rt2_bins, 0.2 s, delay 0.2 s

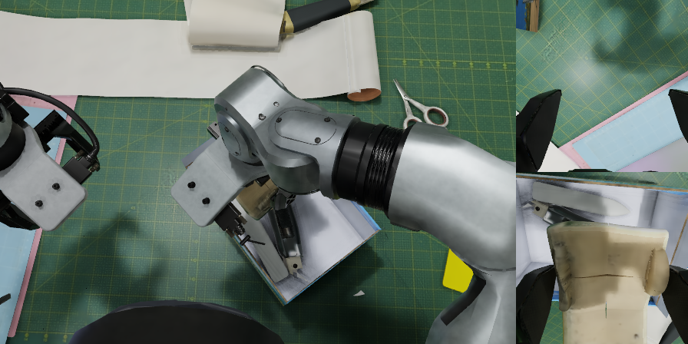R 265 -17 155, -3 0 -100, 74 67 -2, 70. L 238 195 155, -17 -20 -97, -76 65 0, 81. Camera 110 -22 695, 28 1 -96, 3 -100 0

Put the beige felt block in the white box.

0 128 128 128 128 128 128 55 128 128 128 128 128 128 0
